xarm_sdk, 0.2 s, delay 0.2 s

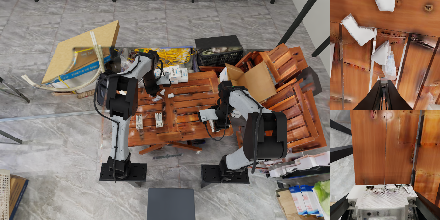R 226 -192 50, -8 15 -98, 98 19 -5, 68. L 395 109 49, -8 -11 -99, -95 -28 11, 8. Camera -136 36 883, 46 1 -89, 2 -100 0
right.set_servo_cartesian([226.4, -192.1, 50.4, -176.9, -9.5, 100.4])
right.set_gripper_position(588)
left.set_servo_cartesian([394.5, 108.7, 48.9, 173.9, -4.8, -72.9])
left.set_gripper_position(68)

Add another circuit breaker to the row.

right.set_servo_cartesian([232.8, -184.3, 109.6, -179.7, -8.0, 100.4])
right.set_gripper_position(540)
left.set_servo_cartesian([390.7, 102.8, 117.6, 179.2, -7.4, -73.5])
left.set_gripper_position(18)
